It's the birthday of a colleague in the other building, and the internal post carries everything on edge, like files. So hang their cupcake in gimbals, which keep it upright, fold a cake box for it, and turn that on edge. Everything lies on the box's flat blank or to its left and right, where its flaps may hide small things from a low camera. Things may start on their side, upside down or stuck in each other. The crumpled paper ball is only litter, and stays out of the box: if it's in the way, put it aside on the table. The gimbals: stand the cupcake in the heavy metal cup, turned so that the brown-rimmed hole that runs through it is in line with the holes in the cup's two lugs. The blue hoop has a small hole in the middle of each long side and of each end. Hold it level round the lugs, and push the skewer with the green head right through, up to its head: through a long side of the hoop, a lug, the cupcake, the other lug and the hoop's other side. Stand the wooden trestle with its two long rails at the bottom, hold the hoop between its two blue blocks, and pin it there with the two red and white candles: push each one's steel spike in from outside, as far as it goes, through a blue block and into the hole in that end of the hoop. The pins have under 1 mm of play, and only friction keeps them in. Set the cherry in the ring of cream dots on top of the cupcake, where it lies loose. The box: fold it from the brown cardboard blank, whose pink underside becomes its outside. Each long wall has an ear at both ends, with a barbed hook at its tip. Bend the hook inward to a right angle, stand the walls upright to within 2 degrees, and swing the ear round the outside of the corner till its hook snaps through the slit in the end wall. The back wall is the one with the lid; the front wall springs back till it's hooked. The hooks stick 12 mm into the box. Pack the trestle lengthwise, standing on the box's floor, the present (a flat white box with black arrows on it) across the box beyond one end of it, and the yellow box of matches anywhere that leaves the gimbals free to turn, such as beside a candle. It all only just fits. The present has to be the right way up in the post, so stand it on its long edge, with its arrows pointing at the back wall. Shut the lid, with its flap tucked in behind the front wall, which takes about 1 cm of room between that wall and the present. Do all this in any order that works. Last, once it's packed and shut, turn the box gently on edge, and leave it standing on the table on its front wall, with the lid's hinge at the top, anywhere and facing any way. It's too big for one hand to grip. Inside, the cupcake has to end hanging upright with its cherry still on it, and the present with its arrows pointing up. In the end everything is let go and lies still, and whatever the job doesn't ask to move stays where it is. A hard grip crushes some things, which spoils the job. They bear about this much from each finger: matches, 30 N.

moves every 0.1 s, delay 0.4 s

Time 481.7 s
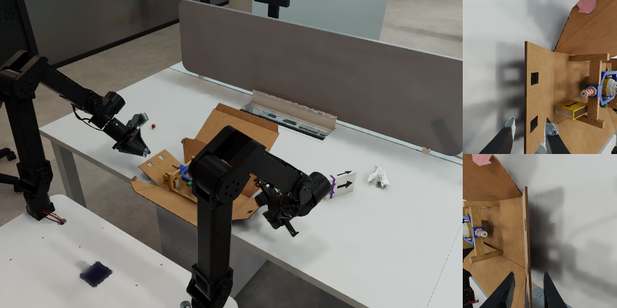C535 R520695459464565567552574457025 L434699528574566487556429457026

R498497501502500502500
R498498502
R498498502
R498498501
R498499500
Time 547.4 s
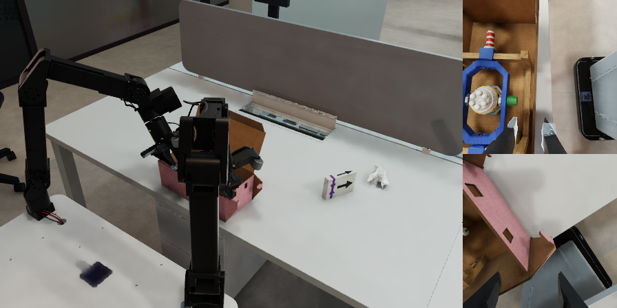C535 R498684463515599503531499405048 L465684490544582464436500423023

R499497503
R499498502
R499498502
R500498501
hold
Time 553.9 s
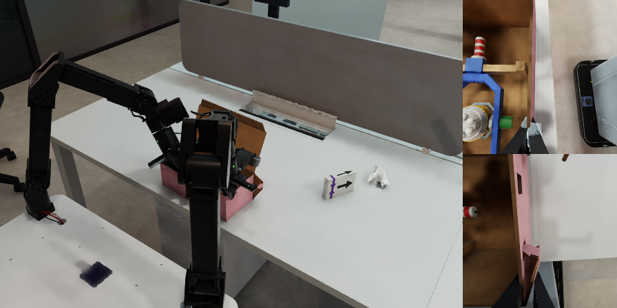C535 R499690466510599513575501434010 L470691487544581462435500424003

R502499503501500499495 L497505501
R502500503 L497505501
R502500503 L497504501
R502500503 L497504500
R502500503 L497505500
R502499503 L497504500
R502500503 L497505501
R502500502 L497505501
R501499502 L497505500
R501499502 L497504500
R501500502 L497504500
R501500502 L497505500
R501499502 L497505500
R501500502 L497504500
L496504500
L496505500
L496505500
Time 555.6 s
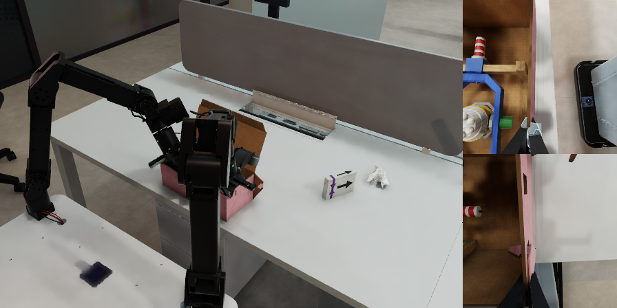C535 R499690467510599513576501435005 L470691487544581462435500424003

R500500501500500500527 L496504500
R500500501500500500527 L496505500
R497500497499500502519 L496505500
R495502489496499503500 L496504499
R495502490496499503500 L496504499
R496501493497500502500 L496505500
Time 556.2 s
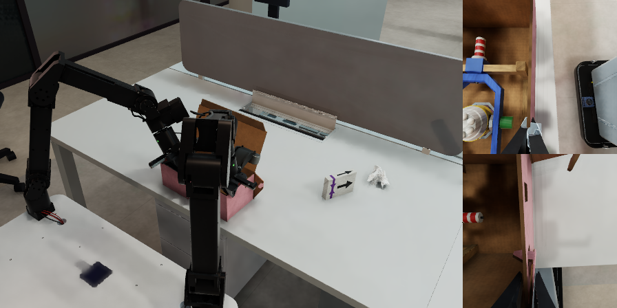C535 R500690469512598516575501434020 L471691487545581462435500424003

R498500496 L496505500
R499500498 L496504500
L496505500
R501485502502498499500 L496505500
R504470504504496498500 L496505500
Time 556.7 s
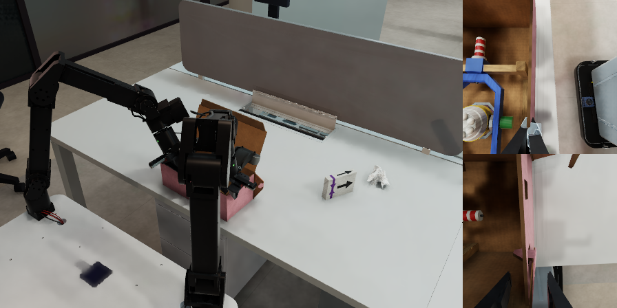C535 R500691468511598514576501434030 L471691487545581462435500424003

R509475511508492496505 L496504499
R514491513510488495505 L496505500
R516500516512486493507 L496505500
R515499520514486493500 L496504500
R514498522515485493506 L496505500
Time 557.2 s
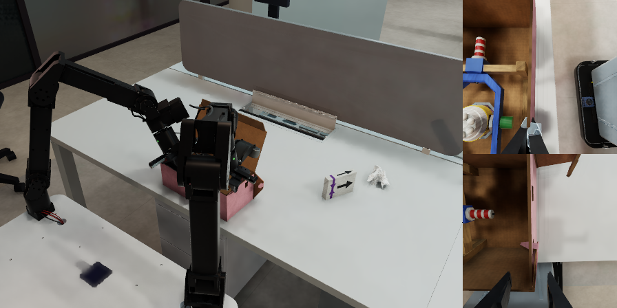C535 R500684469511598519577503437031 L471691487545581462435500424003

R515498522515485493500 L496505500
R515497522515485493505 L496504500
R515496523515485493500 L496504500
R513496521515486493506 L496505500
R511496519513488494500 L496505500
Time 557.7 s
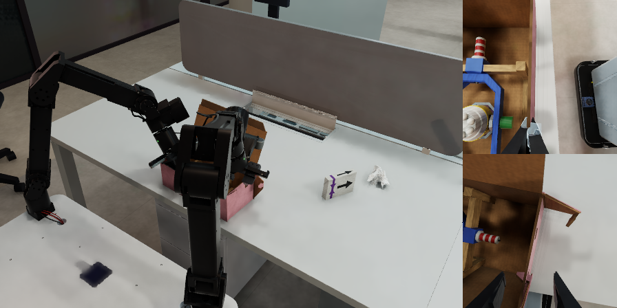C535 R506684474514592536588505452040 L471691487545581462435500424003

R509496516511490495500 L496504500
R505496512507493497500 L496504500
R504497509506494497500 L496505499
R504498509506495497500 L496505500
R506499510506495497500 L496505500
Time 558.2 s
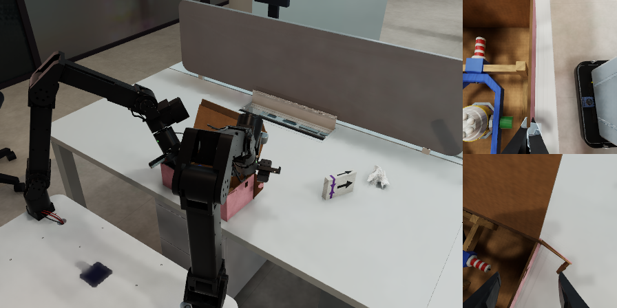C535 R513684481513581557596504473049 L471691487545581462435500424003

R506498511507494497500 L496504499
R506499510507494498500 L496505500
R504499508505495498500 L496505500
R501499506503497499500 L496504500
R500499504 L496505499
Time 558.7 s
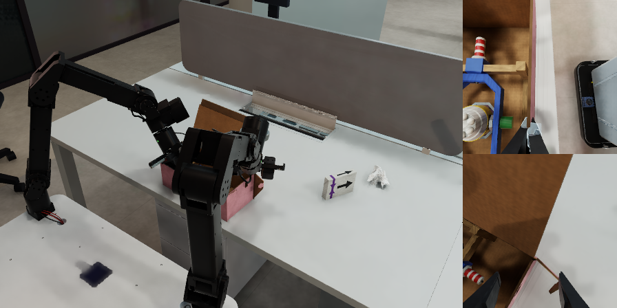C535 R516683484511575565598502482049 L471691487545581462435500424003

R500500503 L496505499
R500500503 L496504500
R500500503 L496504500
R500500502 L496505499
R500499502 L496505499
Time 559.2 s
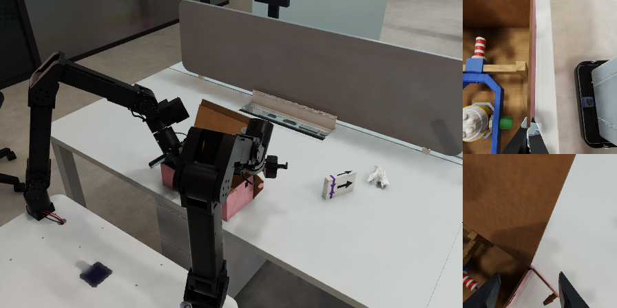C535 R517683486509573568599501486049 L471691487545581462435500424003

R500500501 L496504500
L496505500
L496505500
L496505500
L496505500
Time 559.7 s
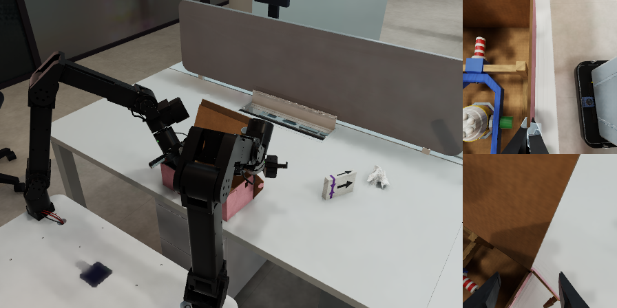C535 R517683486509572569599501487049 L471691487545581462435500424003

L496504499
R499507503 L496504500
R499514505 L496505500
R498519506500499500505 L496505500
R498516506500499500505 L496505500
R498510505 L496504499
R497504500499504500487 L496505499
R497502495498508501487 L496505500
R498502494497513501487 L496505500
R497501494496515503493 L496505500
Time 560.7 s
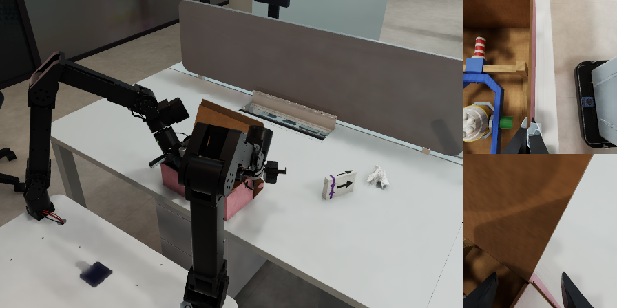C535 R517690488508572569599501487053 L471691487545581462435500424003

R497501494495516503488 L496504500
R498501493495516504491 L496504500
R499501493496516504488 L496505500
R499501493496516503492 L496505499
R498502494496514503493 L496505499
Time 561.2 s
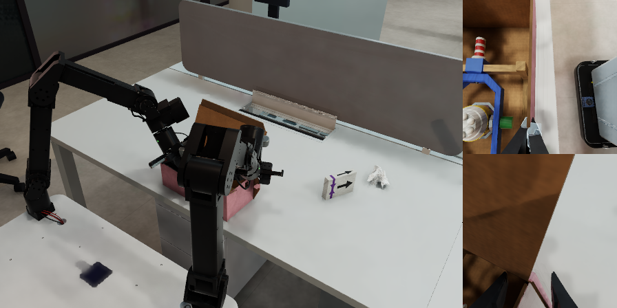C535 R517690488518573566597499474036 L471691487545581462435500424003

R497503494496511503500 L496505500
R497503495496509503495 L496505500
R496503495497509502500 L496505500
R496503495497509502500 L496504500
R495503495497508503500 L496504500
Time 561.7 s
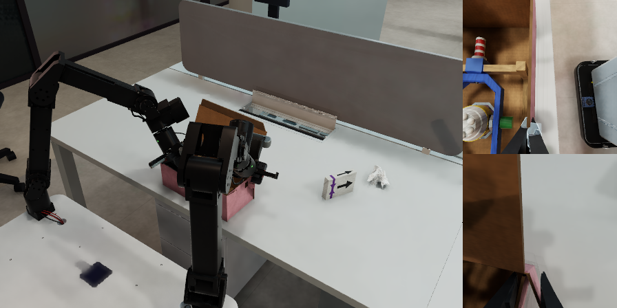C535 R517689487530577556587501451019 L471691487545581462435500424003

R495503495496508503495 L496505499
R495503496496508503495 L496505499
R494503497497506502493 L496505500
R493503497498503502495 L496505500
R494503497499501501490 L496504500
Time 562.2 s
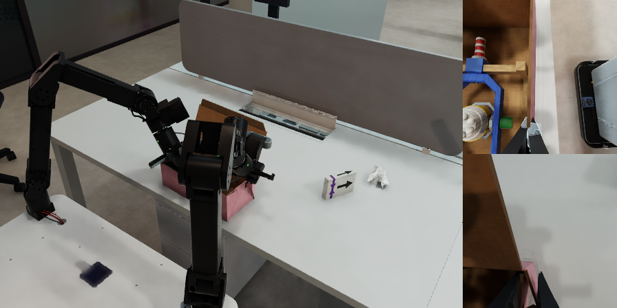C535 R517689486536579550581501441016 L471691487545581462435500424003

R495503497499500501491 L496504500
R496503497498500501495 L496505500
R496503497498499501495 L496504500
R496503496498499501495 L496504500
R497503496 L496505500
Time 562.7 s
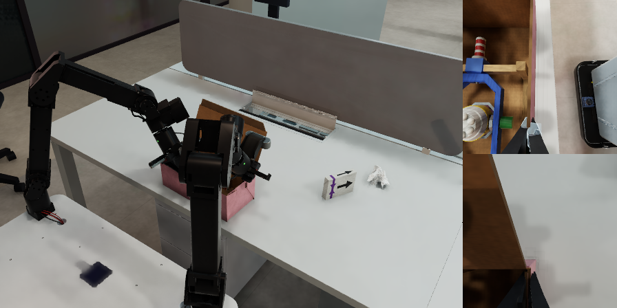C535 R516689486538580546576501435005 L471691487545581462435500424003

R497502497 L496504500
R497502497 L496504500
R497502497 L496504500
R497502497 L496504500
R497502498 L496504500
R498502498 L497504500
R498502499 L497504500
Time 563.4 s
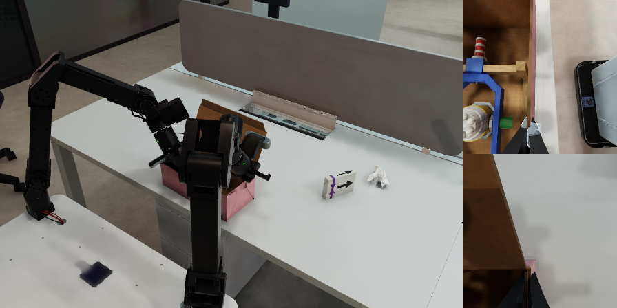C535 R516689486538580546576501435005 L470691487544581462435500424003

R498502499 L497504500
R498501500 L497504500
R498501500 L497504500
R498501500 L497504500
R498501500 L497504500
R498501500 L497504500
R498501500 L497504500
L497504500
L497504500
R498501500500500501527 L498503500500499501514
R498501500500499501527 L498502500500500501509
R504497503502502499519 L501498500499500500516
R516490507505506495500 L507488499499501495510
R519476506504507495500 L507488499499501495506
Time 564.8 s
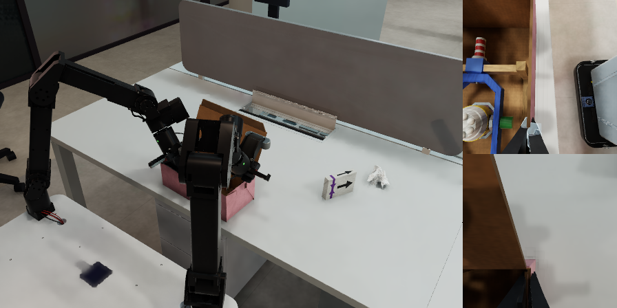C535 R515689486538580545576501435005 L470691487544581462435500424003

R519464504503506496500 L506488499499501495500
R515460501501505498500 L506488499499500495500
R521465498499505500509 L503483502499500495500
R528470497497507501509 L500477504499501496500
R531473498497507501505 L496476505499501497500
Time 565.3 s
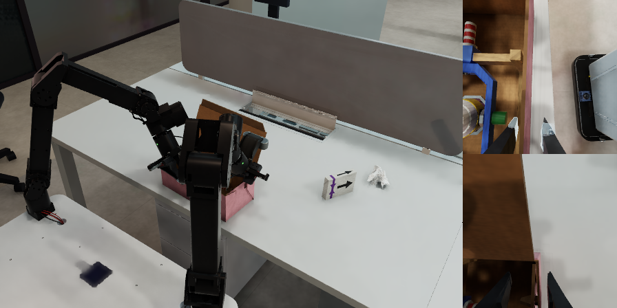C535 R514688486534583545577502437030 L468695487541583463435498424022

R518485498497504501500 L497482502498501497500
R522492499497505502500 L497482502498501497500
R530492500497507502500 L496479503498501497500
R539489501497509502500 L495475504498501497500
R525493500498506501500 L497481502498501497500
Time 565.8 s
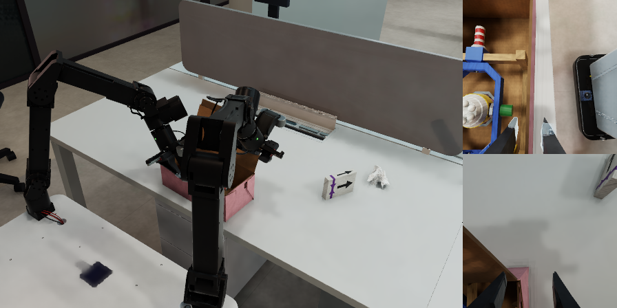C535 R524672487537583542572503430039 L467690489542583463435499424022

R525498499497505502500 L496488509499496497505
R531499501497506503500 L493491518499490498505
R541499501497509502500 L492491525499487498500
R527500499497506501500 L496492519499491498500
R525502499497506502500 L496493518500491498500
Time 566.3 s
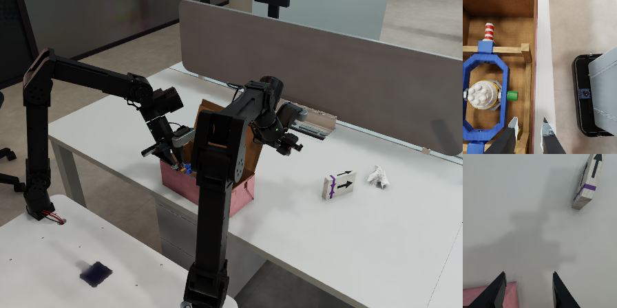C535 R537668488537586535564503424039 L465686492542583463436499424023

R532502501498507503500 L494493521500489498500
R540504501497509503500 L492493527500486498500
R527503498497507501500 L496493519500490497500
R522510498497506502500 L496493518500491497500
R527514500498507502500 L495492521500489498500
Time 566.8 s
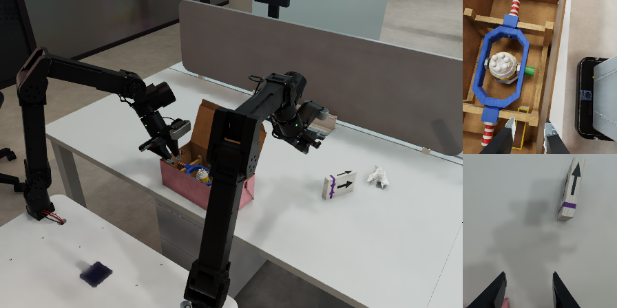C535 R551668489537588529557503418039 L461685501546583469448497415026

R535520500498509502500 L492492528500486498500
R524513498498506501500 L496493519500491498500
R518515499498505501500 L496493518500491498500
R520520501499505501500 L495492522500489498500
R525530501498506502500 L492493528501486498500
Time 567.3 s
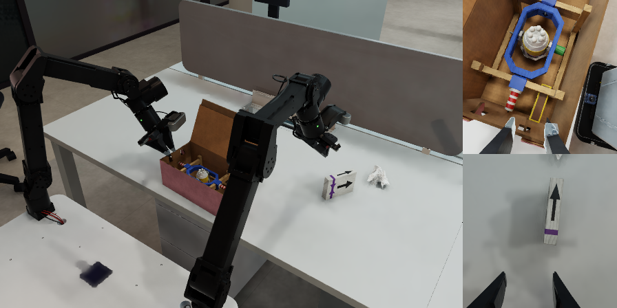C535 R565673491536591522548502412039 L456685511550584478464497407026

R520520499499505501500 L495493520501491498500
R509506498500503500500 L494492523501489498500
R503496499 L491492529500486498500
R501496500 L492492528501486498500
R502496500 L492492530501486498500
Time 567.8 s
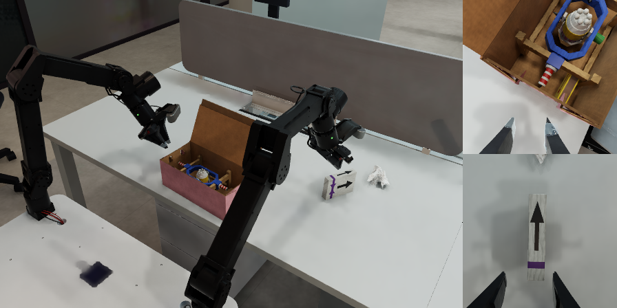C535 R575684491534593516541501409039 L452685522552584487482497402026

R502496500 L492492533501484498500
R502497499 L493492528501487498500
R501499499 L492493530501486498500
R501498499 L491493533501484498500
R501499499 L493493529501487498500
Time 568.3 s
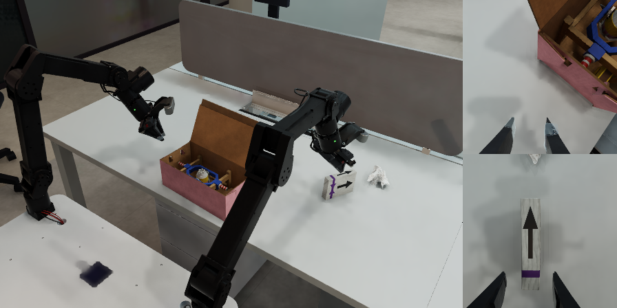C535 R576685491534593516540501408039 L447685534552585498501496400026

L492493531502486498500
L491493534501484498500
L492492529501486498500
L491494530502486499500
L489496534502484499500
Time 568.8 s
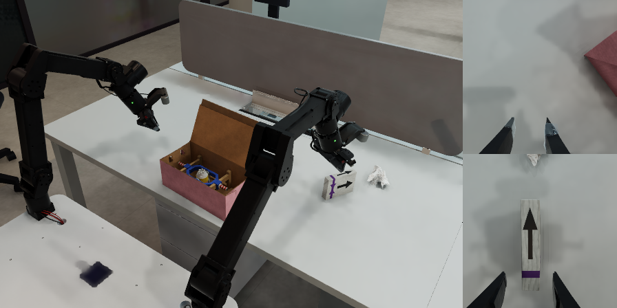C535 R577684491534593516540501408039 L441685547550586510524497403026

L492496529502487498500
L491498530502486498500
L490501535502484498500
L492502531502486498500
L492505529502487498500
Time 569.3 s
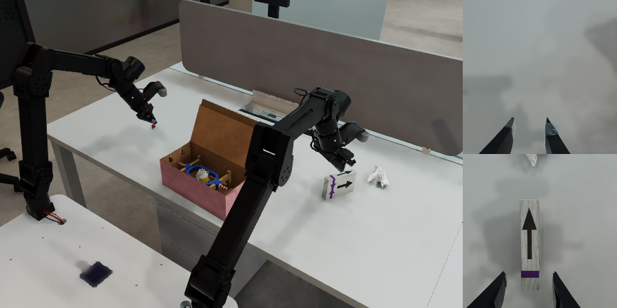C535 R577684490535592516539501408039 L437686559546587520543498410026

L491508531502486498500
L491510531502486499500
L496502521502491498500
L498500518503493498500
L498500519503493498500
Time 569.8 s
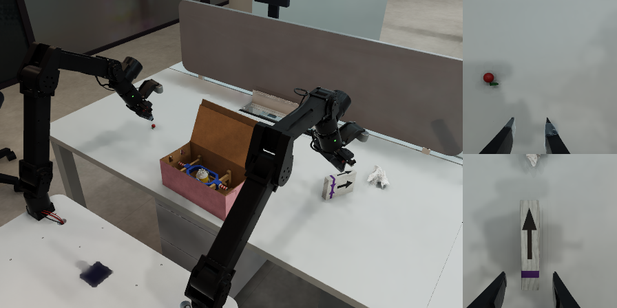C535 R577684491535592516539501408039 L430691573538587530564498423026

L497503519503492498500
L497501516503494498500
L498498515503495498500
L499497513502496498500
L500496512502496498500
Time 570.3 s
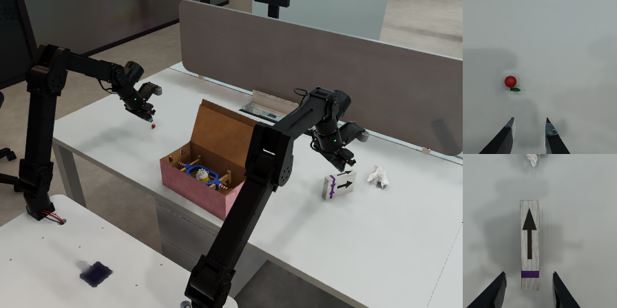C535 R577684491535592516539501408039 L427697581533588534573499432026

L500497511503496498500
L500497511503496498500
L500497511503496498500
L500496508502498498500
L501493507502499498500
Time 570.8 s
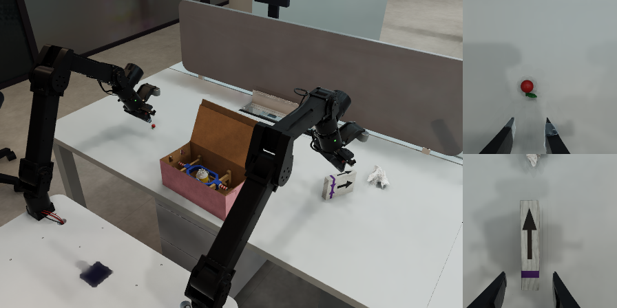C535 R577684491535592516539501408039 L425700585530588537578500437026

L502491506502499498500
L503492505502500498500
L502493504
L502493504
L502494503
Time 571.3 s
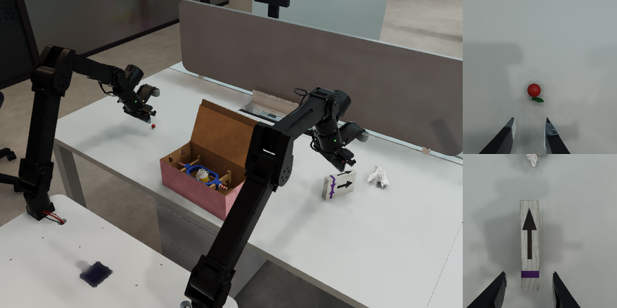C535 R577684491535592516539501408039 L424702587529588538580500440026

L502495502
L502496501
L501497501
L501498501
L500498501
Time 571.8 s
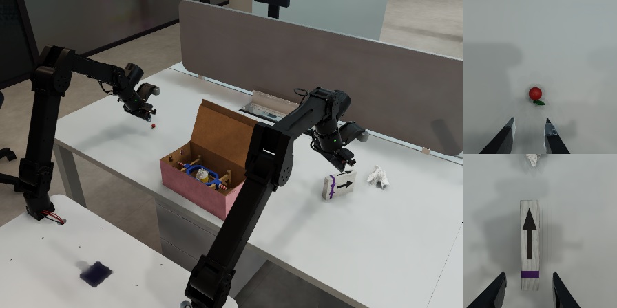C535 R577684491535592516539501408039 L424701588529587539580500440026

hold
hold
hold
L503508503
L505514506
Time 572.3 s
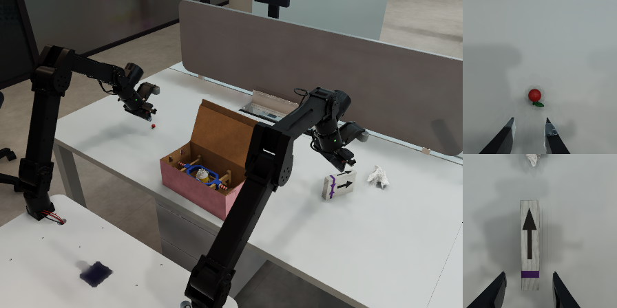C535 R577684491535592516539501408039 L425700588530587539580500440026

L506518507
L506517504
L505513504
L504510503
L503509503
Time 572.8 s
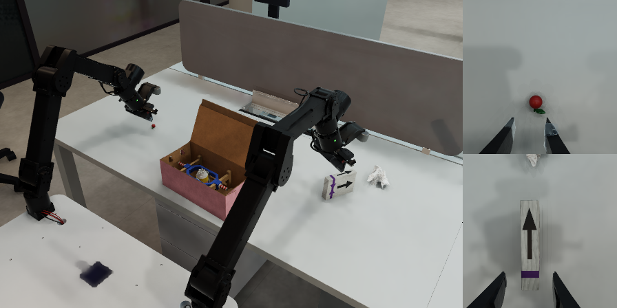C535 R577684491535592516539501408039 L425701589530586540580500440026

L503510503
L503511503
L502511502
L502509501
L501506501
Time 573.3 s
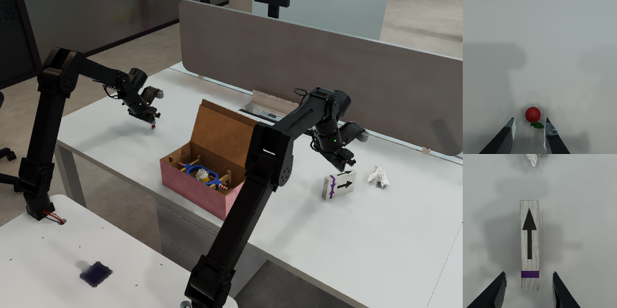C535 R577684491535592516539501408039 L427706591531586540580499440026

L501505500
L500504500
L500504499
L500504499500499500483
L500505499500499500483
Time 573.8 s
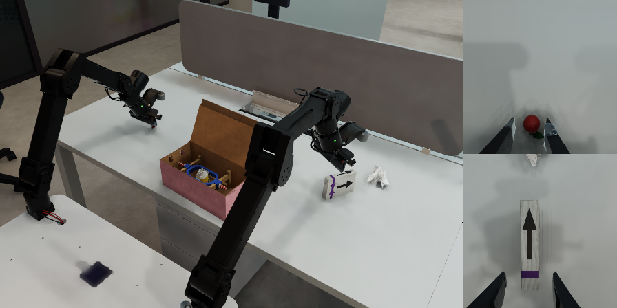C535 R577684491535592516539501408039 L428708592531586540580499440026

L500504499500500501491
L499503499
L499503499
L499503499
L499503499
L499503499
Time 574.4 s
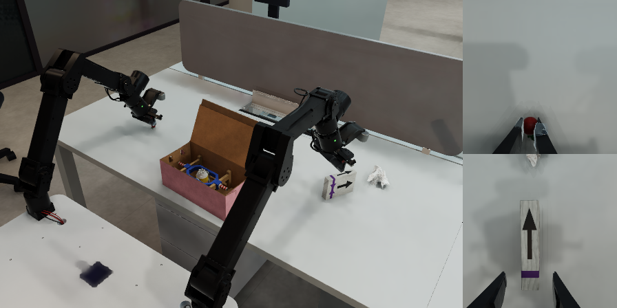C535 R577684491535592516539501408039 L429709593531586541580499440012

L499503499
L499502499
L499502499
L499502499
L499502499
L499502499
L499502499
L499502499
L499502499
L499502499
L499502499
L500502499
L499502499
L502479494
L504456489
L511440480
L519429479504500497500
L521433474503499497500
L519438471502499498500
L520444467502498498500
L523449462502498497500
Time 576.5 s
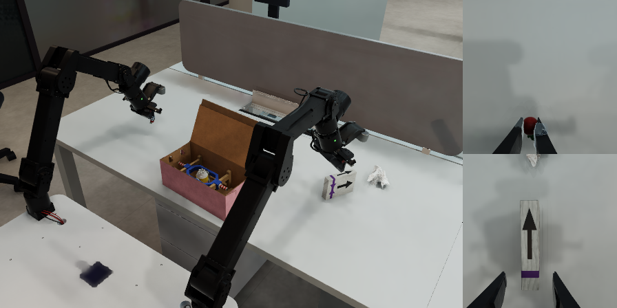C535 R577684491535592516539501408039 L430697587529588538580500440012

L523464462502499497500
L521475466502499497500
L519481470502498497500
L513484481502498497500
L514485480503498497500
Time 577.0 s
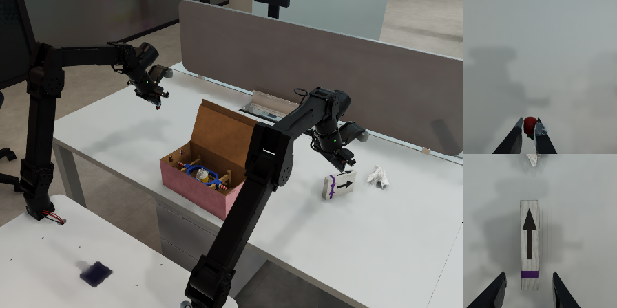C535 R577684491535592516539501408039 L440676570529588537579500439012

L516487475503498497500
L520487469503498497500
L516487478503499496500
L514487480503498496500
L516487477503497496500
